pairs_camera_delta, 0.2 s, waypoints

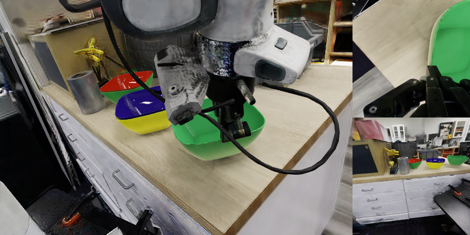R 96 34 420, 14 68 72, -18 -70 69, 2. Camera 356, -20 -86 -48

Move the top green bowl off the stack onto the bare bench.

position x=+3 y=+10 z=+4 rotation rx=-0.1 ry=+0.8 rz=-0.7 grip=-2
